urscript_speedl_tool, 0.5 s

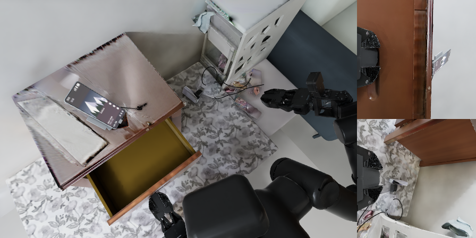R 348 755 357, -68 61 40, 53 3 85, 0. L -86 813 -21, -56 -15 81, 82 0 57, 0. Camera 1167, 0 94 33, 100 0 0

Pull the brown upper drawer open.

speedl(in_tool([0.000, 0.000, 0.000, 0.00, 0.00, 0.00]), a=5) # right
rq_move(255) # right
speedl(in_tool([-0.008, 0.001, -0.021, 0.00, 0.00, 0.00]), a=5) # left
rq_move(255) # left
